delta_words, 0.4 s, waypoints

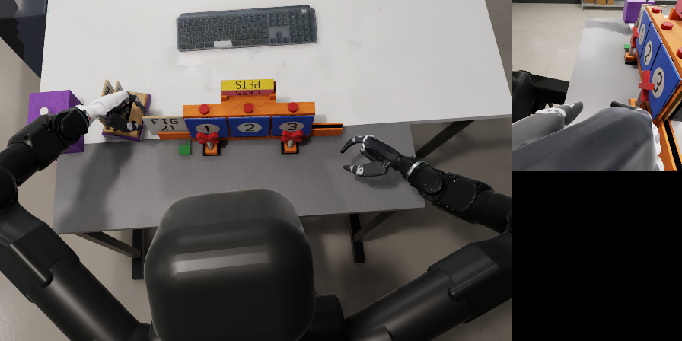R 192 975 339, -89 45 -9, -11 -1 99, 32, tips -22 89 167, -23 140 175, -27 102 120, -46 104 116, -64 103 111. L -293 980 448, 61 79 -12, 6 11 99, 37, tips -6 87 166, -5 143 176, 7 100 122, 26 105 118, 44 108 116. Camera 1146, -2 95 31, 100 2 0

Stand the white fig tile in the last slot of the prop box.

R right 5 down 2 cw 1 tipright 1 open 7t500501500i500499500l500500500 L left 8 down 11 away 12 tipaway 0 close 3
